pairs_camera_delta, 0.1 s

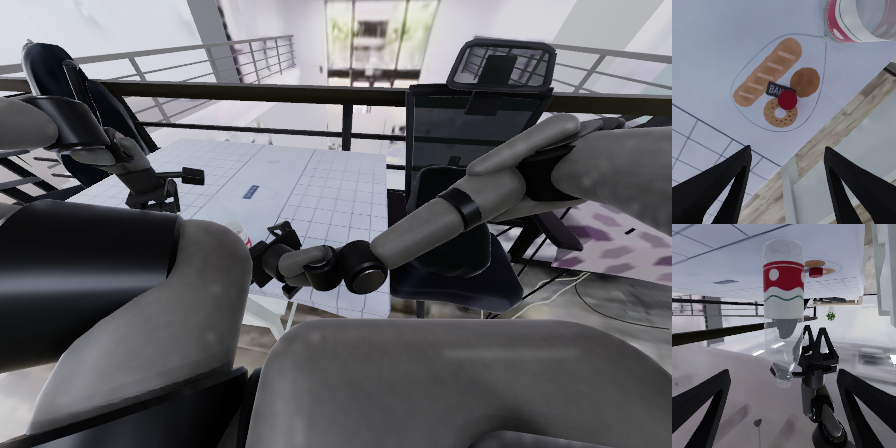R -177 42 404, -74 -23 63, -63 56 -54, 89. L -408 -19 474, 0 69 73, 46 64 -61, 58. Base. Camera 471, 0 -69 -73

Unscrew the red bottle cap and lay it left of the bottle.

done
